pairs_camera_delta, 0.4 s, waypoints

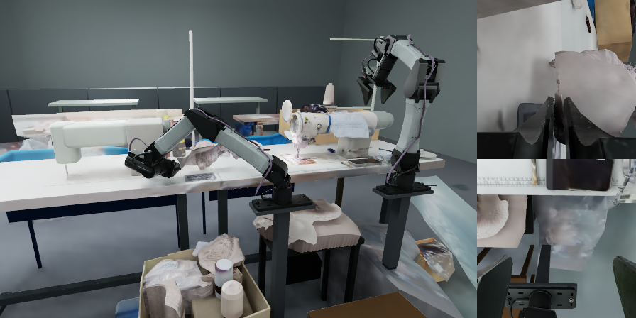R 602 -258 1284, -13 70 70, 96 -9 27, 86. L -259 31 1253, 23 -14 96, 32 -92 -21, 9. Camera 438, 0 -96 -29

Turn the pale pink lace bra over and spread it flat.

R: position x=+0 y=+1 z=-1 rotation rx=-0.3 ry=-0.1 rz=-0.1 grip=+1 | L: position x=-1 y=+1 z=+1 rotation rx=-0.3 ry=-0.1 rz=+0.3 grip=-9
